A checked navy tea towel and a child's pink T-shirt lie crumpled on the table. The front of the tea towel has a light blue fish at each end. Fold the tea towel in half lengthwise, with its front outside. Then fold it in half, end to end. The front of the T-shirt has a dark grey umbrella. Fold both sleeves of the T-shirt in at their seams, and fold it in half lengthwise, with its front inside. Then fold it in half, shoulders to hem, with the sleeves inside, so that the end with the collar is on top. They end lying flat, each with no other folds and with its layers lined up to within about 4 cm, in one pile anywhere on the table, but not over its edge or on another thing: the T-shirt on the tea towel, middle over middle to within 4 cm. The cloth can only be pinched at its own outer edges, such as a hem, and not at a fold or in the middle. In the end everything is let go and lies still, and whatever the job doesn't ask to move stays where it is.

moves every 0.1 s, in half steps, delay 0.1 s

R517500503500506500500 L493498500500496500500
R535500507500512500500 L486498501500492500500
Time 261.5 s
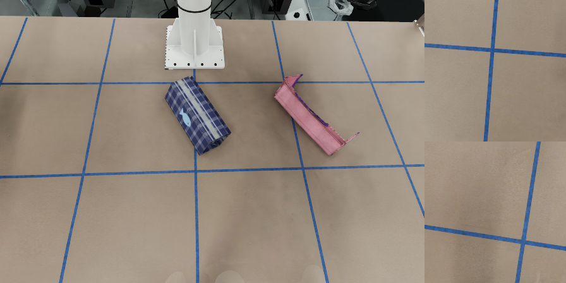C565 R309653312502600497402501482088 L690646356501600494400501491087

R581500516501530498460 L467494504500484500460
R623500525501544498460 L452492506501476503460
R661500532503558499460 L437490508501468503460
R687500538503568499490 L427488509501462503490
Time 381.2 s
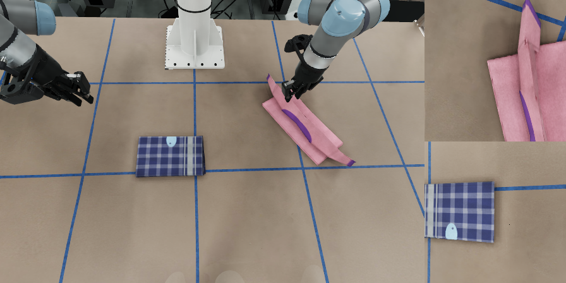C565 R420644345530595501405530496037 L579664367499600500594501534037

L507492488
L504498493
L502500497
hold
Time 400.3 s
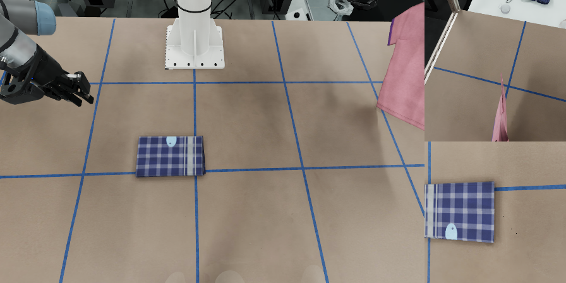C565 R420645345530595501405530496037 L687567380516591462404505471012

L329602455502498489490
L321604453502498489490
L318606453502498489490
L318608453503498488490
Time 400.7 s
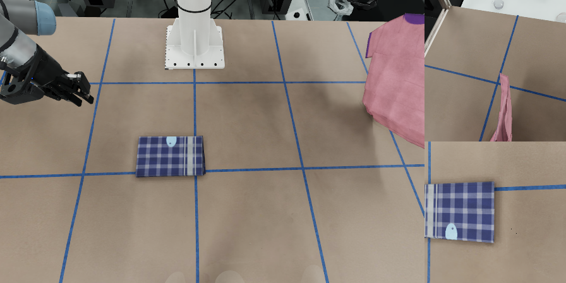C565 R420645345530595501405530496037 L667579374521591464405510471012

L319612452503498488490
L322618454503498488490
L325622453503498488490
L329628455503496488490
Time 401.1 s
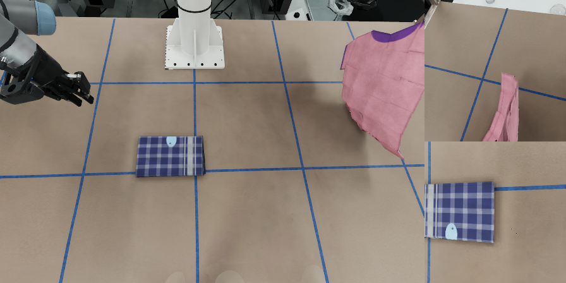C565 R420645345530595501405530496037 L646592368526590465406516470012

L330632456504496486490
L335636456504496486490
L335638456505496484490
L335638456505498484490
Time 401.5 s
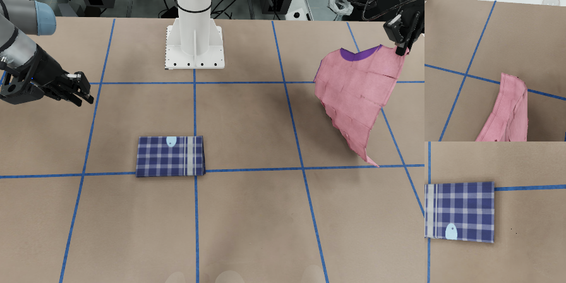C565 R420645345530595501405530496037 L625608362532589467407521469012

L334638458505498484490
L334638458505498484490
L334636458505498484490
L332632457509498485490
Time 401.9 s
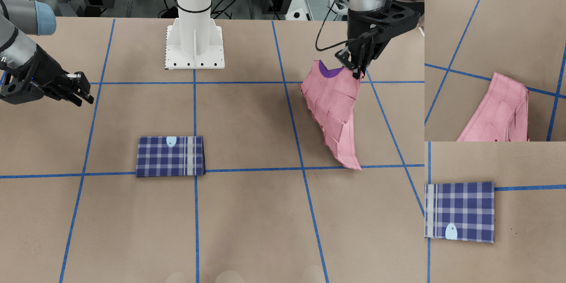C565 R420645345530595501405530496037 L606624357538587469409528468012

L328628457514500485490
L326622456518502485490
L321618455523504486490
L320614454524506487490
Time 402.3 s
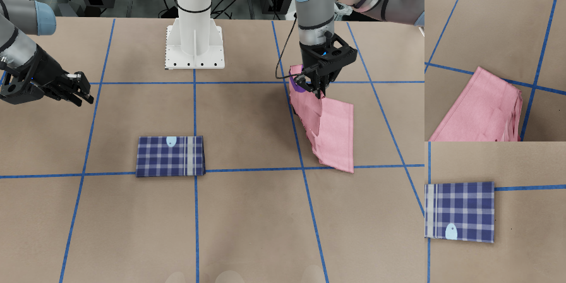C565 R420645345530595501405530496037 L586639351543586474411535470012

L320612454527506486490
L320612454527506486490
L320612454529506487490
L320612454529506487490
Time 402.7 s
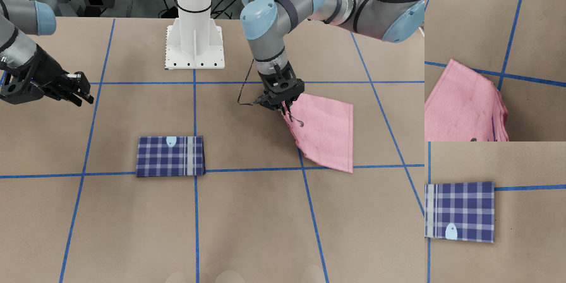C565 R420645345530595501405530496037 L564653345548586482413543476012

L320612454528506489490
L324618455531506491490
L329624458534504495490
L355632466538504499490
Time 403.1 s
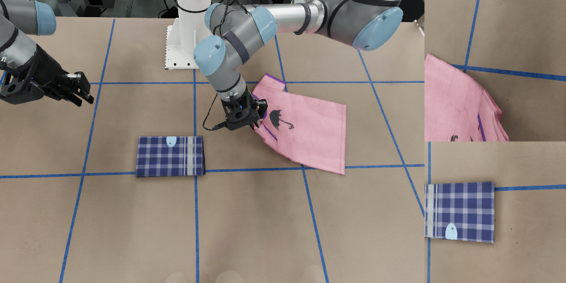C565 R420645345530595501405530496037 L543667339551585491415550483012

L380638474539502505490
L428632487538500507490
L471626499534500509490
L500602504528498508490
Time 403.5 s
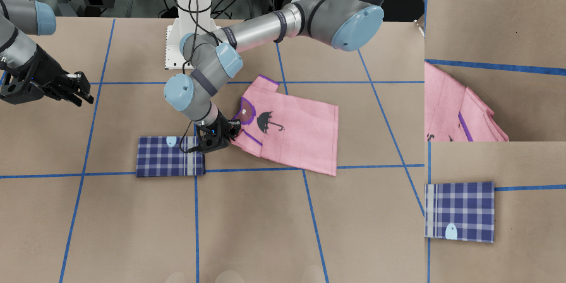C565 R420645345530595501405530496037 L528683336551586504414551492012

L517578506520498505490
L517552506514498504490
L512530503508498502490
L508516502
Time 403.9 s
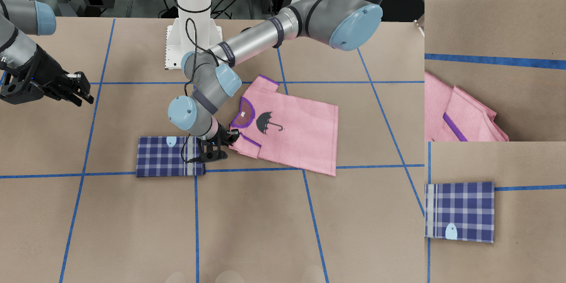C565 R420645345530595501405530496037 L528693336548587513413549496012

L506508501
L504506500
L504504500
L504504500
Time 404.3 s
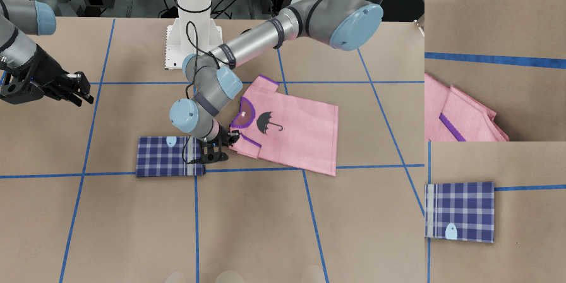C565 R420645345530595501405530496037 L529694337548587514413549497012

L504502500
hold
hold
hold
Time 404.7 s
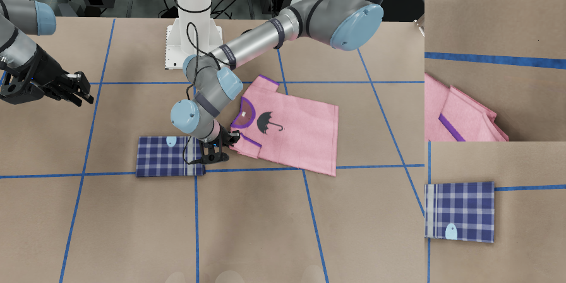C565 R420645345530595501405530496037 L529695337548587514413549496012

hold
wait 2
L498498499500502500518
L498500499500502500518
L498500499500502500518
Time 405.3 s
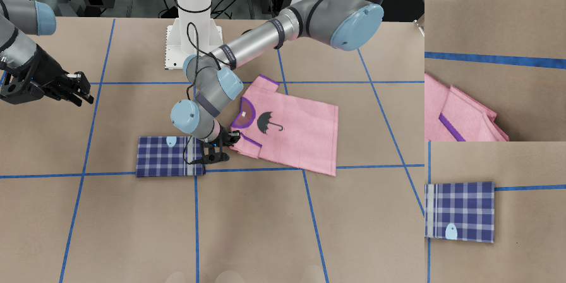C565 R420645345530595501405530496037 L529695337548587514413549497012

L498500499500500500518
L497500501500500500516
hold
hold
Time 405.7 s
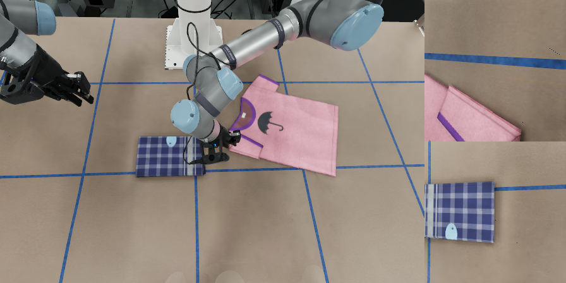C565 R420645345530595501405530496037 L529695336548587514413549497030

hold
hold
hold
hold
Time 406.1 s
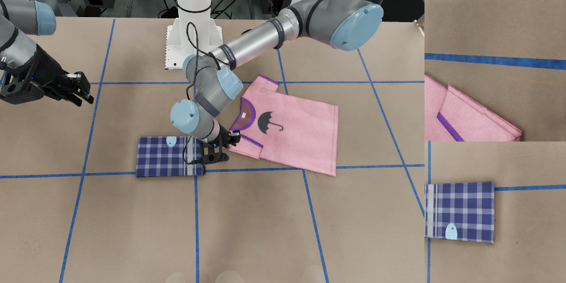C565 R420645345530595501405530496037 L529695336548587514413549497030

hold
L494486499499500502500
L488470497499502506500
L494448513503516514500
L504428528510530522500
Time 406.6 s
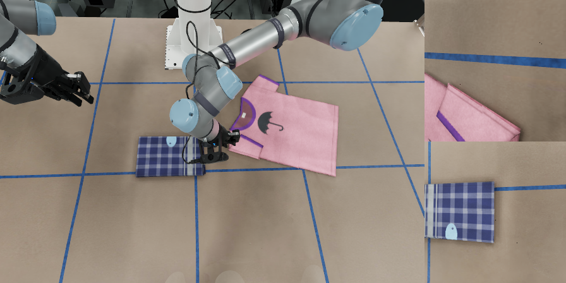C565 R420645345530595501405530496037 L528693337547587514412548497030

L547428566520556529507
L581434598528580535507
L612442624533600538507
L631448642535612540507
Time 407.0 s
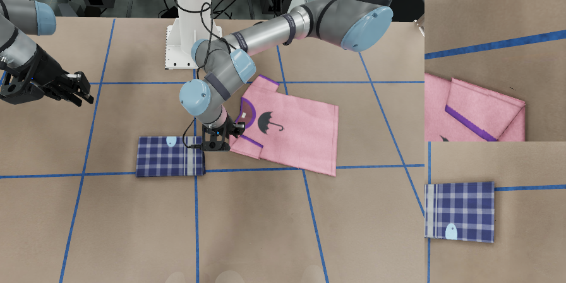C565 R420645345530595501405530496037 L531686343540591511409537518032

L642452656535620540500
L646454660533626538500
L650454663529628536500
L650454663525630536500
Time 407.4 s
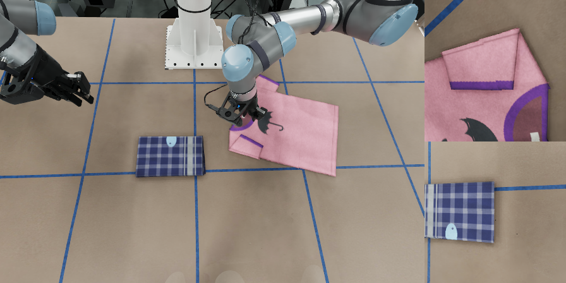C565 R420645345530595501405530496037 L547680361529595508425517564037

L650454663521632536500
L648452662517632534500
L647452663513632533500
L647452663511634532500
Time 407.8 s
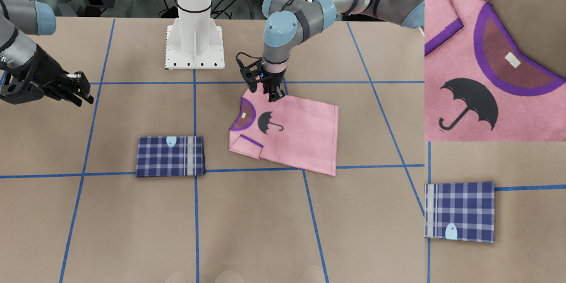C565 R420645345530595501405530496037 L565676380517598505468501595037

L643452658506630529500
L639452654503628530500
L615458627500608523500
L594464603498588520500
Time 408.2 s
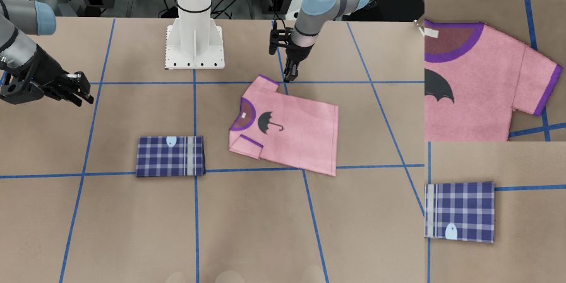C565 R420645345530595501405530496037 L582671399506600502522497598037

L562472568497558512500
L538482542498536508500
L522488522500518504500
L511494509499510502500
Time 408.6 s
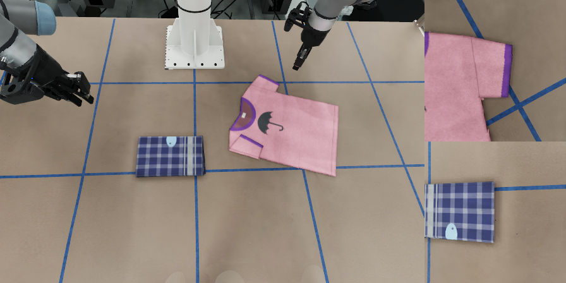C565 R420645345530595501405530496037 L591668409500600500549500587037

L507496504
L503496502
hold
hold
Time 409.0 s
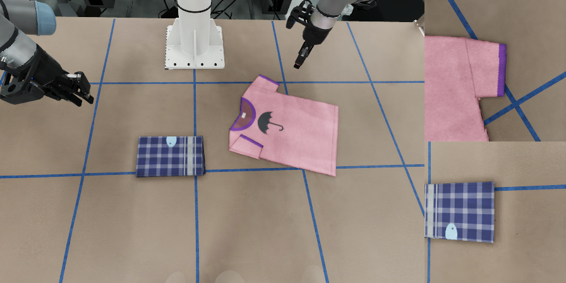C565 R420645345530595501405530496037 L592667410499600500551500586037

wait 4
L492516505
L482530510
L462568524
L443600536
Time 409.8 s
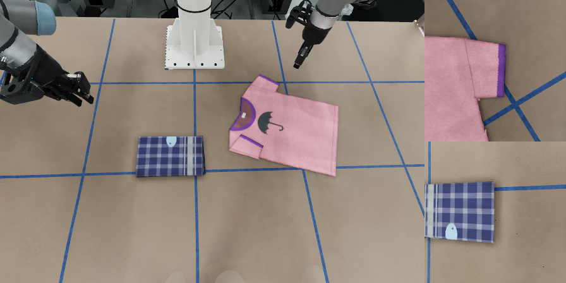C565 R420645345530595501405530496037 L592668410500600500551500586037

L426630549
L415650559
L420650555
L428644550
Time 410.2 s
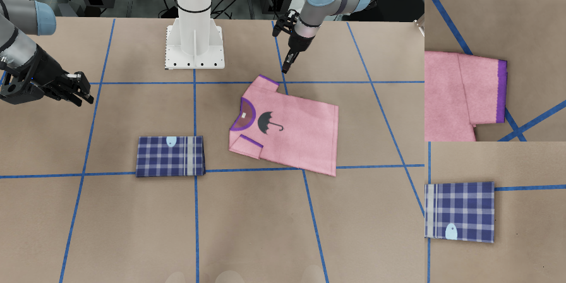C565 R420645345530595501405530496037 L584682415500600500551500586037

L448622536
L466604526
L479578515
L490558508
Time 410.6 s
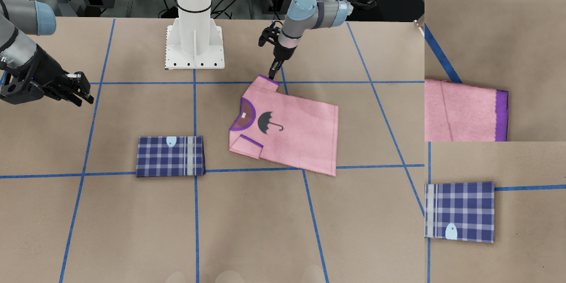C565 R420645345530595501405530496037 L577697420500600500551500586037

L495536504501500498463
L497522501501500498463
L499512502501500498463
L499508502
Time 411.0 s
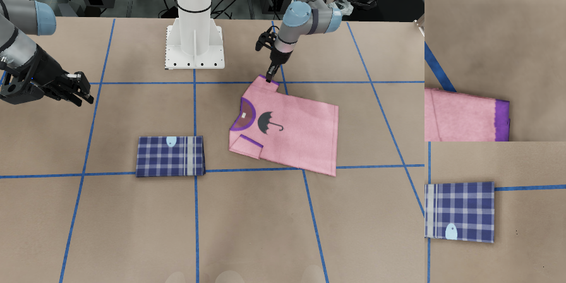C565 R420645345530595501405530496037 L576702421500600500551500586032

L500504500500500500472
L500504500500500500487
L500502500500500500488
L500502500500500500488
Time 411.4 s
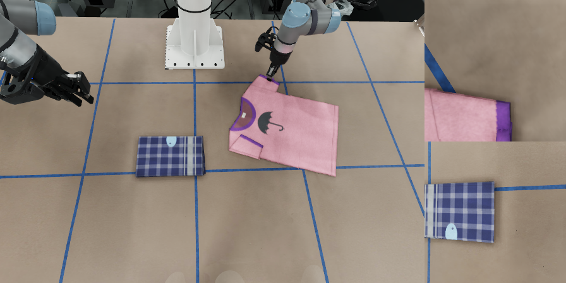C565 R420645345530595501405530496037 L576703421500600500551500586012

L500500500500500500488
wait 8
L500486500500498500490
L498474499500494500490
L498442492500488500490
L496414484499482502490
L492394467505478499490
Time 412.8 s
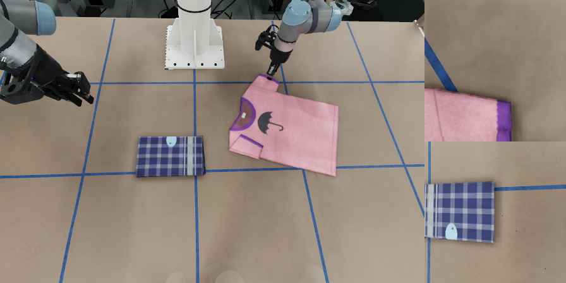C565 R420645345530595501405530496037 L576700421500600500550500587012

L487380455511474497490
L484386434530472490490
L477394418545470483490
L472426404564470475490
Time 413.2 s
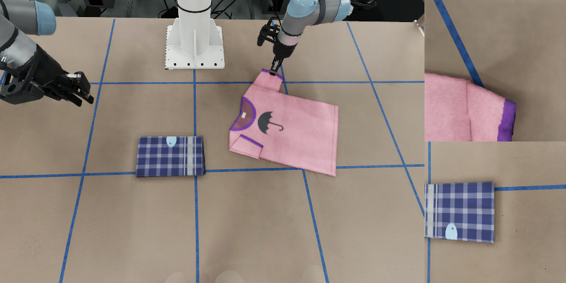C565 R420645345530595501405530496037 L575687416502600505541494591012

L466454391577468469490
L466498391577468469490
L463530391572466469490
L465556407554466472490
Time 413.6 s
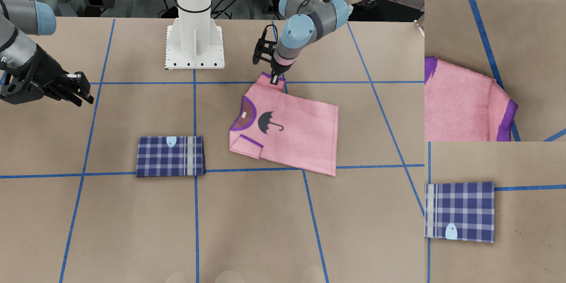C565 R420645345530595501405530496037 L572683404512593534527464589012

L470576421539468474490
L480572444523474481490
L488564462513480487490
L493544477505486491518
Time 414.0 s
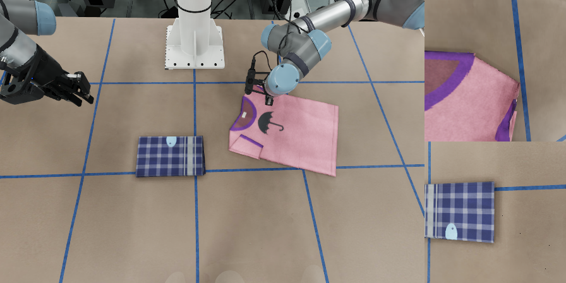C565 R420645345530595501405530496037 L568690395516584553511445583012

L497526486503492495518
L498514492502496497518
L499506495501498498518
L500504496500498500516
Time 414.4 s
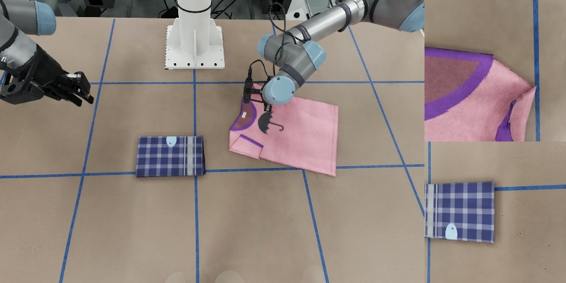C565 R420645345530595501405530496037 L568694393516582555506444582021

hold
hold
hold
hold
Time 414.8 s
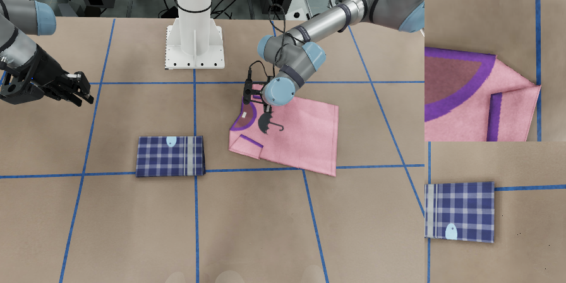C565 R420645345530595501405530496037 L568695392516582555505444582030

hold
hold
hold
hold
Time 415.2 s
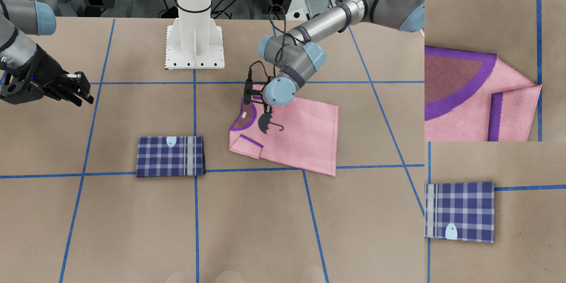C565 R420645345530595501405530496037 L568695392515582555505444582030

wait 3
L497486493497502501500
L495474485495502501500
L503444479485504505500
L513416475476504509500
L543392491460510516507
L568376508451512519507
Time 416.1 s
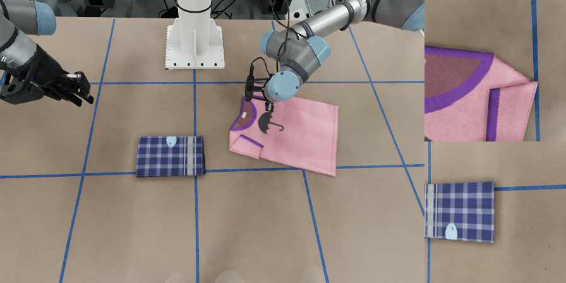C565 R420645345530595501405530496037 L568689390515585551507448585030

L590366529442518523507
L605360542435520526507
L608362549435522526500
L608364553436522525500
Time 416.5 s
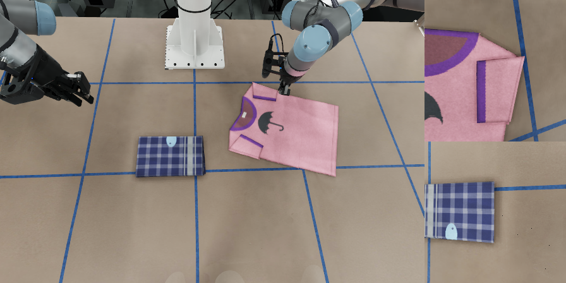C565 R420645345530595501405530496037 L579675393509595529517470594037

L587384545446518519500
L569404537456514515500
L543434526470510510500
L526460515482506506500
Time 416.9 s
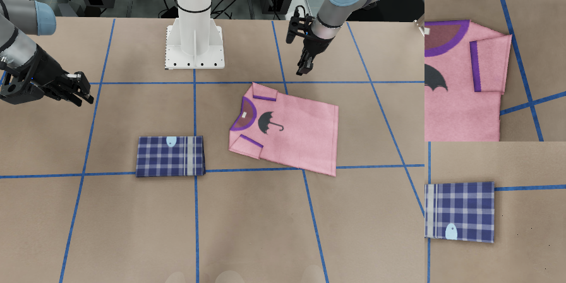C565 R420645345530595501405530496037 L590661398503600506526494596037

L511478509491504504500
L504490505
L501494503
hold
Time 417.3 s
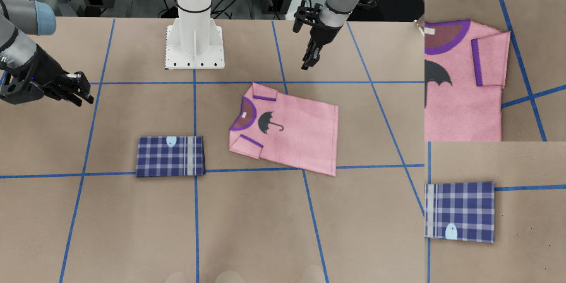C565 R420645345530595501405530496037 L593657400501600500528500596037

hold
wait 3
L500520500
L500540500
L500588500
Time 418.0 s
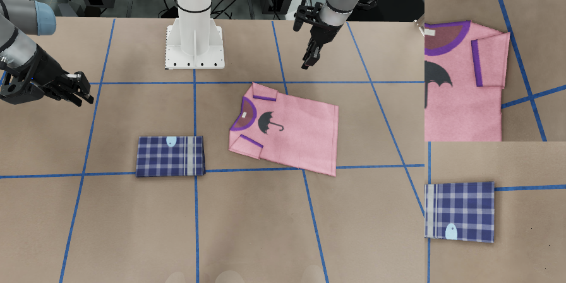C565 R420645345530595501405530496037 L592657400500600500529500596037

L502632501
L501670503500498500500
L500696504
L500696504
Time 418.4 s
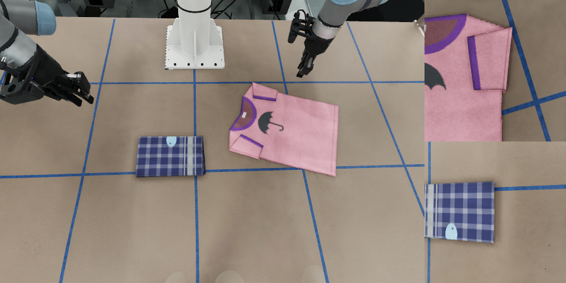C565 R420645345530595501405530496037 L592671400500600500529500596037

L500690504
L501658503
L501630503
L502594501
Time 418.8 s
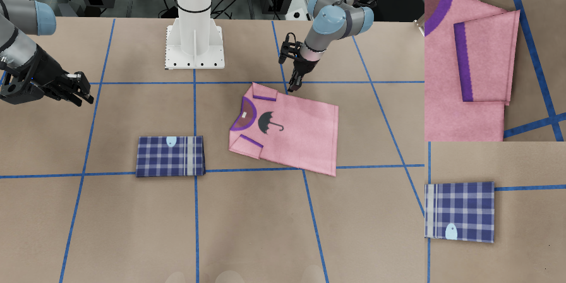C565 R420645345530595501405530496037 L592693400500600500528500596037

L502568501
L500544500500498500463
L500526500500498500463
L500514500500498500463
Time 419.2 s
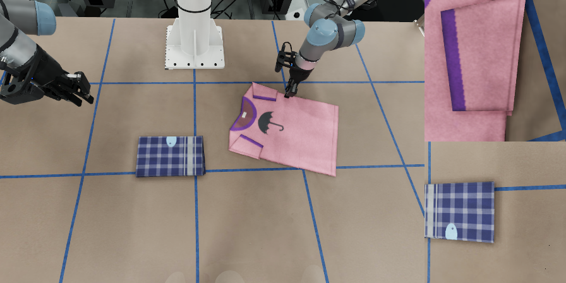C565 R420645345530595501405530496037 L592702401500600500528500596037

L500508500
L500504500500500500472
L500502500500500500487
L501502498500500500488
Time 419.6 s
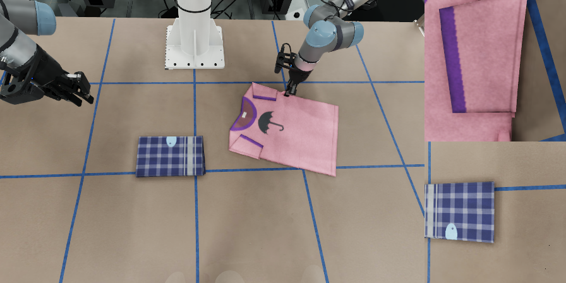C565 R420645345530595501405530496037 L592703401500600500527500596012

L501502498500500500488
L501502498500500500488
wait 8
L501484498
L502468497
L500428488
L498392480
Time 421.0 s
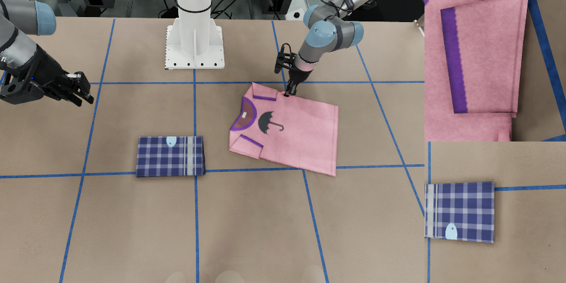C565 R420645345530595501405530496037 L592702400500600500527500596012

L494364464
L489344449
L483342427
L478342409
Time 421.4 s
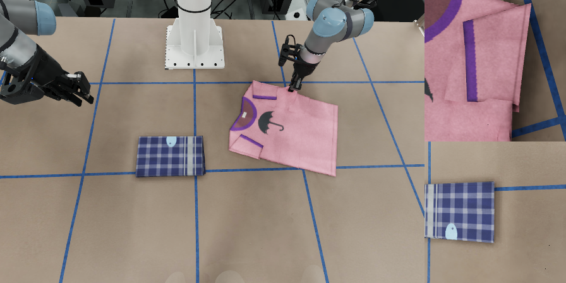C565 R420645345530595501405530496037 L591688396500600500527500596012

L469358388
L465372372
L463396361
L460416357
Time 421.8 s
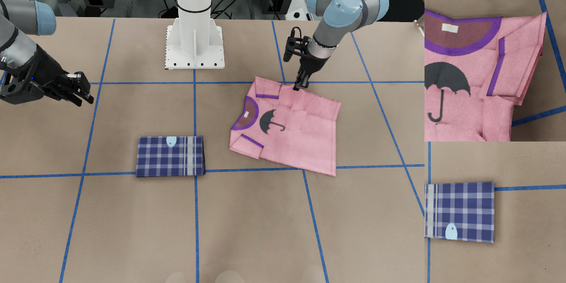C565 R420645345530595501405530496037 L588671384500600500527500596012

L463442363
L467462373
L471478382504500498490
L473490390507500497490
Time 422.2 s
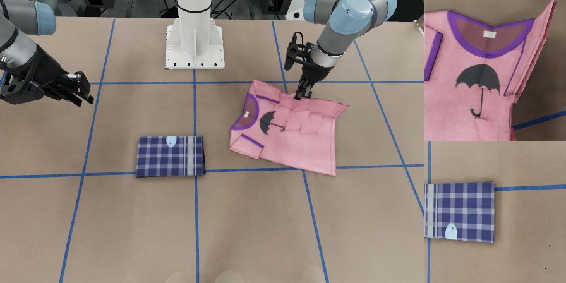C565 R420645345530595501405530496037 L583664368500600500527500596012

L474500396515500495490
L474508400520500494490
L474518403527500493490
L475524406531500491490
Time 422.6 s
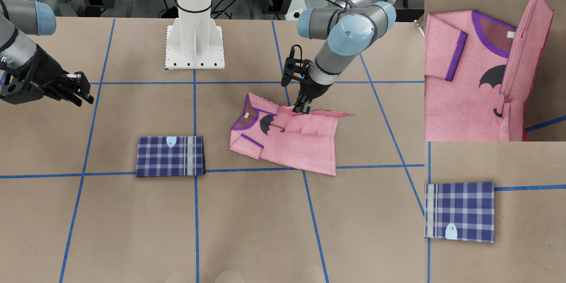C565 R420645345530595501405530496037 L580664355502600505527495596012

L475532413534500490490
L477536418534500490490
L482532433530500493490
L485528447525500494490
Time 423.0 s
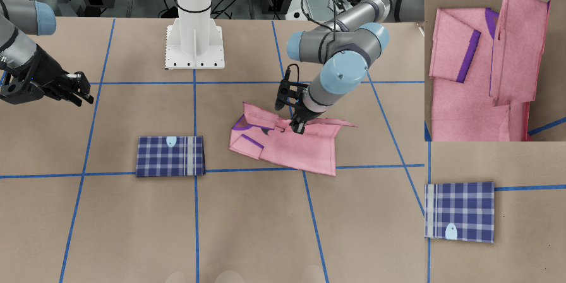C565 R420645345530595501405530496037 L577668344506598518527481594012

L491518464516500496490
L496510479510500499490
L498504487
L501500494
